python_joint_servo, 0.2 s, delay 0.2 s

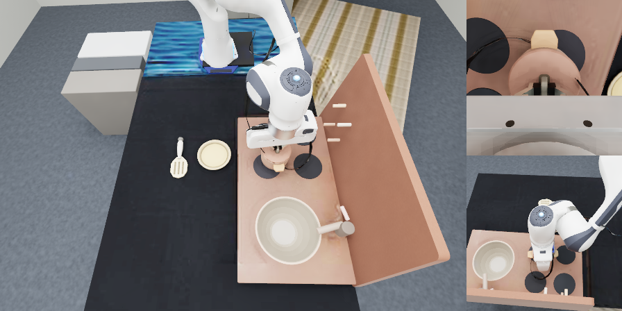R joints -3 31 24 -111 -19 138 -109, 585 214 136, 0 0 -100, 10 -99 0, 8. Camera 940 91 770, -46 -3 -89, 1 100 -4
arm.servo_j([-0.056, 0.537, 0.427, -1.935, -0.329, 2.407, -1.896])
arm.gripper.move(0.008)

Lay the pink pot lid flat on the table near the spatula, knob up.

arm.servo_j([-0.132, 0.383, 0.449, -2.038, -0.233, 2.371, -1.922])
arm.gripper.move(0.001)
